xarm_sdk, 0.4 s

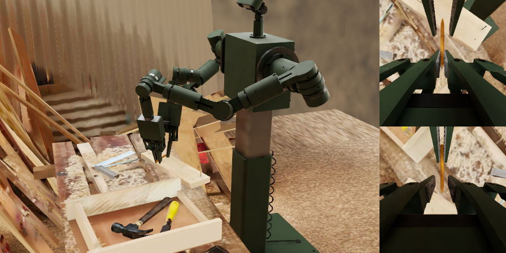R 444 43 131, 24 27 -93, 76 -65 0, 27. L 484 88 130, -22 -26 -94, -76 65 0, 7. Camera 941 1742 896, -32 -88 -34, -94 34 0
right.set_servo_cartesian([444.5, 43.3, 131.2, 179.9, -21.3, 49.2])
right.set_gripper_position(271)
left.set_servo_cartesian([483.6, 87.7, 129.9, -180.0, -19.7, -130.5])
left.set_gripper_position(65)

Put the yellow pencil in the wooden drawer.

right.set_servo_cartesian([424.2, -8.0, 180.3, 180.0, -21.0, 45.6])
right.set_gripper_position(284)
left.set_servo_cartesian([483.5, 114.3, 129.7, -180.0, -19.7, -129.5])
left.set_gripper_position(0)
